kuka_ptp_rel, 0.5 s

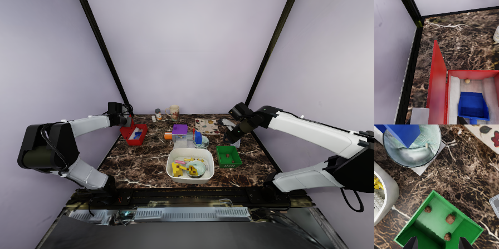R joints 39 74 69 -61 1 0, 232 -220 186, 32 24 -92, 61 -79 1, 40. L joints 2 86 59 -14 -12 8, 426 448 164, 73 23 -65, 10 -97 -23, 39. Camera -170 14 643, 76 -1 -65, -1 -100 0

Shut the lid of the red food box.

R: GRIP(39.6)
L: PTP_REL {A1 -11.76, A2 3.42, A3 -4.67, A4 8.28, A5 -14.38, A6 5.84}
L: GRIP(35.9)
